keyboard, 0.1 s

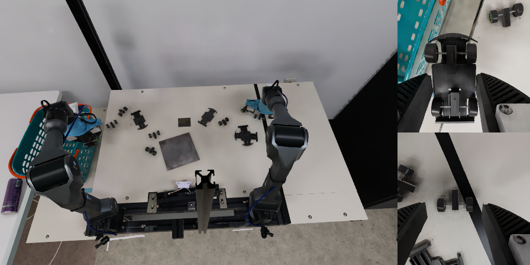R 289 863 603, 12 94 32, 93 1 -36, 67. L -466 818 458, -7 98 19, 93 -1 36, 49. Camera 1061, -1 86 50, 100 1 0

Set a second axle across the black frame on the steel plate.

L> a24 w3 q7 x13
